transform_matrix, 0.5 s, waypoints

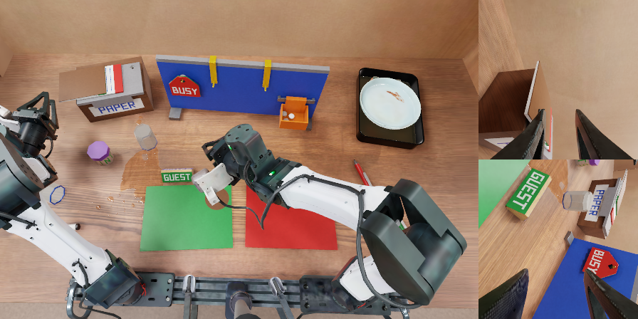R 299 65 131, 52 63 -58, 38 44 82, 54. L 445 504 151, 100 -5 -2, 1 -11 99, 30. Camera -47 1 799, 45 0 -89, 1 -100 1
right matrix: -0.766 0.378 0.520 0.299 0.643 0.435 0.630 0.065 0.012 0.817 -0.577 0.131; gripper: 0.054
left matrix: 0.054 0.009 0.999 0.445 0.993 -0.110 -0.052 0.504 0.109 0.994 -0.015 0.151; gripper: 0.030

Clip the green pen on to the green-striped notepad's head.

right matrix: -0.767 0.378 0.519 0.298 0.642 0.437 0.630 0.065 0.011 0.816 -0.577 0.131
left matrix: 0.090 0.052 0.995 0.451 0.996 -0.005 -0.090 0.491 0.001 0.999 -0.052 0.119
